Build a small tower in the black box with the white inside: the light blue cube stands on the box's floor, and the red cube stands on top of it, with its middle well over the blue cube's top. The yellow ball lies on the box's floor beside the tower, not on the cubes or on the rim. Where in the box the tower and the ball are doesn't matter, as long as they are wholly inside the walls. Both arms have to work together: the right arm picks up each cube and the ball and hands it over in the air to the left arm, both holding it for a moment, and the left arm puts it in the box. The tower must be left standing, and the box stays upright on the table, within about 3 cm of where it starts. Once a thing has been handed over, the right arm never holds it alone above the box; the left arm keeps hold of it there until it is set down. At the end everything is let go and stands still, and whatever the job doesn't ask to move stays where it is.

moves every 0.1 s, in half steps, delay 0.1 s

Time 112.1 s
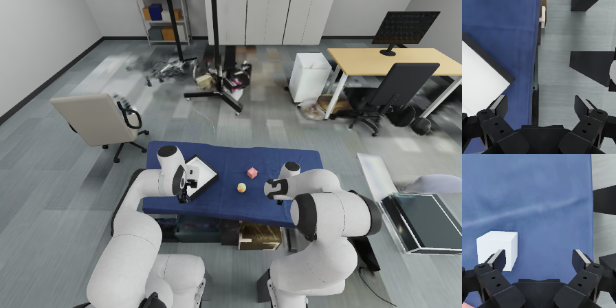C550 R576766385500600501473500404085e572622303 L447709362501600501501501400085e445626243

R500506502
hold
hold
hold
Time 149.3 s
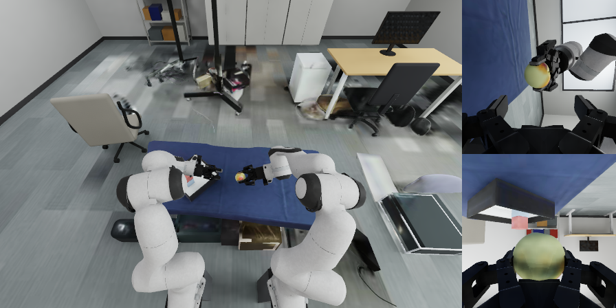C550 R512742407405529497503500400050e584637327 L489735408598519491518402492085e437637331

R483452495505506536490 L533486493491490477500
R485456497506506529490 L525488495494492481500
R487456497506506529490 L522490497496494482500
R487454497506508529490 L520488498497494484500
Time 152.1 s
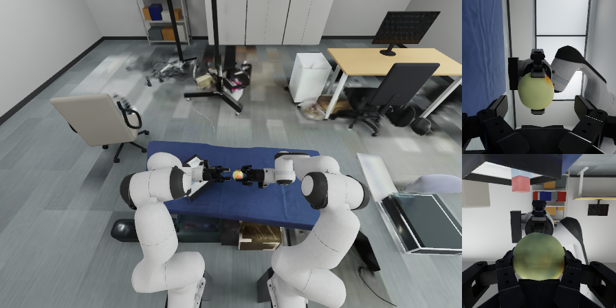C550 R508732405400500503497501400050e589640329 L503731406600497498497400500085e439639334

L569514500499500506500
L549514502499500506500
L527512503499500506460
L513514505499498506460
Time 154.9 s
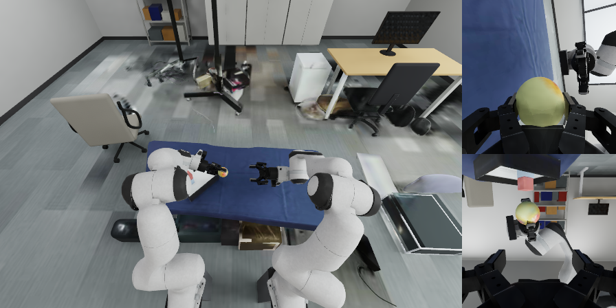C550 R528728406400500504496500400085e594638325 L490740415591540488537410478052e441637332

R547480490 L423550541513520551490
R531486490 L421554541513520551490
R520490488 L421556541512520549490
R516490489 L419558543512518549490
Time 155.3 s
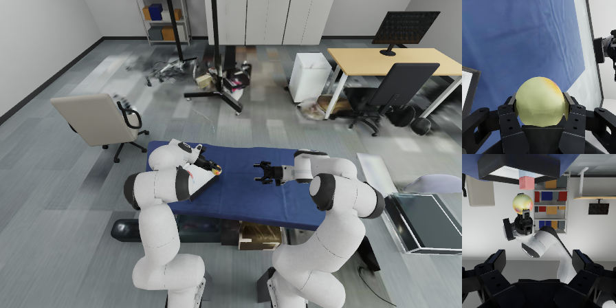C550 R534726406400500504496500400085e595637324 L479744421576563485555424465052e443637332

R514492491 L419560543512518549490
R513494495 L417562544512518549490
R508496498 L417560544513518551490
L415560544511518551490
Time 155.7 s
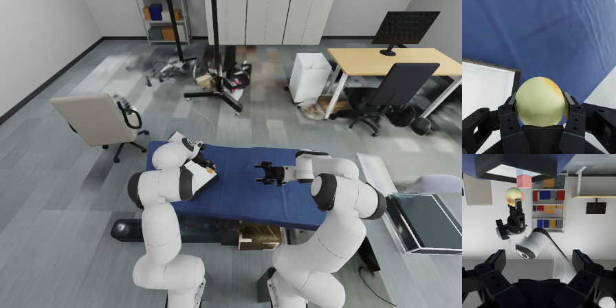C550 R535725405400500502498500400085e596637323 L469749428558580487567444452052e445638333

L413560545511518551490
R496500499 L413560545513516551490
R496500499 L413564545513516551490
R496500501 L415568542513516551490
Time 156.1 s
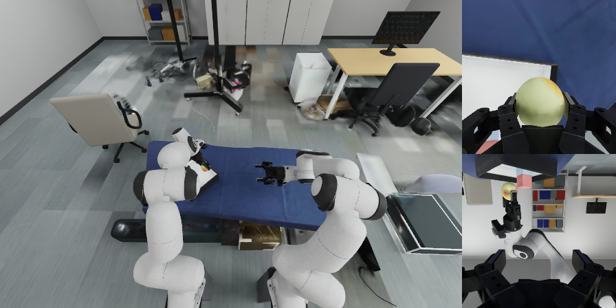C550 R536725405400500502498500400085e596637323 L458755435535593491574466441052e449640335

R496500501 L422578537513516551490
L429588533513516551490
L442600524509512543490
L452610514507508533490
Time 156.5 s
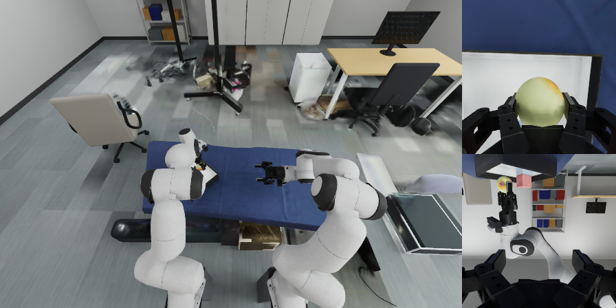C550 R536725405400499502498500400085e596637323 L449763441512599498573490432052e452643338

L462610502503504522490
L466606495499502515490
L470586492496500509490
L474568491495500507490
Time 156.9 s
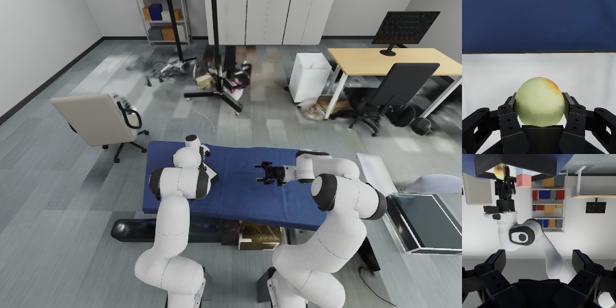C550 R536725405400499502498500400085e596637323 L447776443503600502571499430052e456649343

L478546494495500505490
L481534498
L484526499496500503533
L484524499496500503533
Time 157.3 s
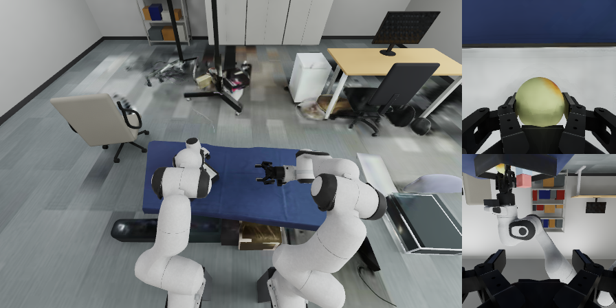C550 R536725405400499502498500400085e596637323 L446780443501600501571500430052e456652345

L483526497496500503533
L483526497496500503525
L483526497496500503516
L483524495496500503507
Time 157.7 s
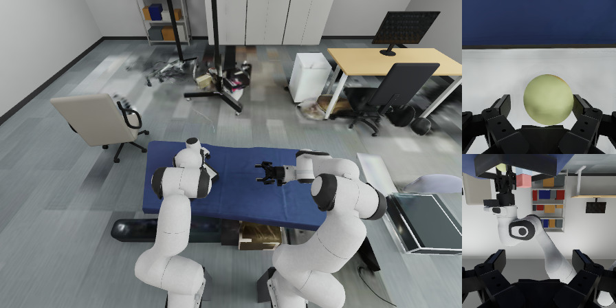C550 R536725405400499502498500400085e596637323 L446780443501600501571500430081e456652345

L483506497
L487484499
L494448501
L500418500
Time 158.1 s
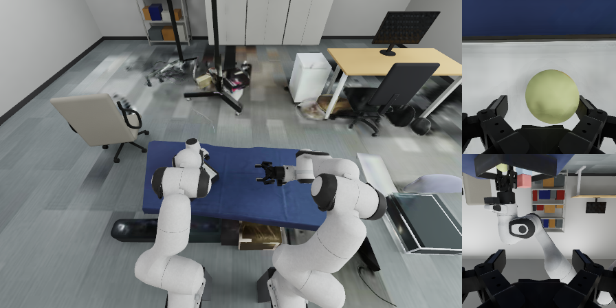C550 R536725405400499502498500400085e596637323 L444782443500600501571500430085e456652345

L501410494
L501396485
L498392480496496499500
L499392476494496499500
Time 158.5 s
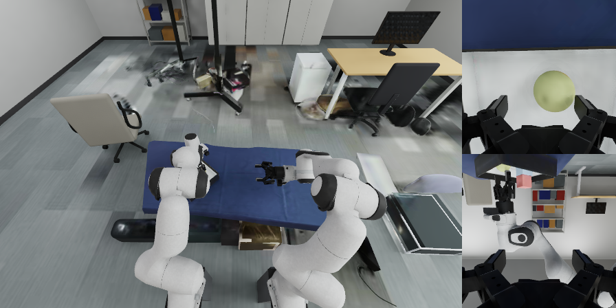C550 R535725405400500502498500400085e596637323 L444771445500600502571502429085e455648342

L501420473494496501500
L503430473494498501500
L503440473494498501500
L503446473494498501500
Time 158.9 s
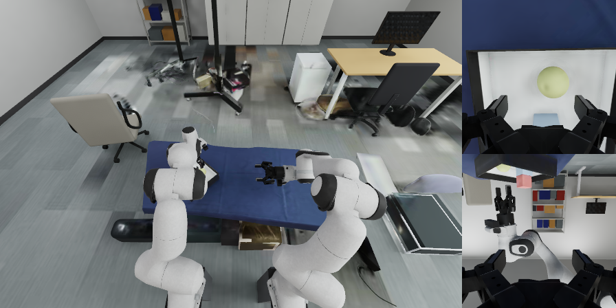C550 R535725405400500502498500400085e596637323 L443759446500600503571502429085e454643338

L503448473494498501500
L501452473494498499500
L503458473494496499500
L501462475494496501500
